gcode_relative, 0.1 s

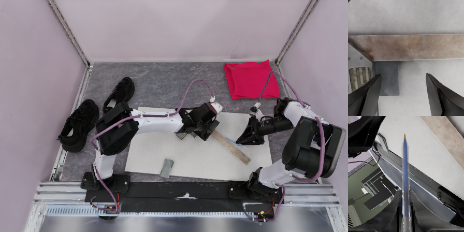R 172 -243 116, -2 77 -64, -22 -62 -75, 9. L 250 -101 51, 44 -42 -79, -66 -75 3, 60. Camera -139 -13 851, 49 5 -87, 6 -100 -3

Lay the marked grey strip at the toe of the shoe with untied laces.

T1 G91 G1 X1.4 Y0.6 Z0.0 A-0.3 B-0.1 C0.1 S0.0
T2 G91 G1 X0.1 Y0.3 Z-1.1 A0.0 B0.0 C0.0 S61.0
